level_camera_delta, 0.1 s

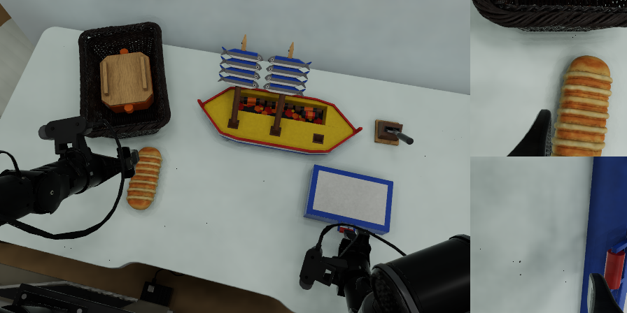R 228 761 112, 16 72 68, 16 -69 70, 27. L -239 661 253, 17 82 55, 97 -24 6, 89. Camera 823, 0 93 37, 100 0 0

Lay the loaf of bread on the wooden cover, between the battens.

R500500500500500500501 L509522499507504505501
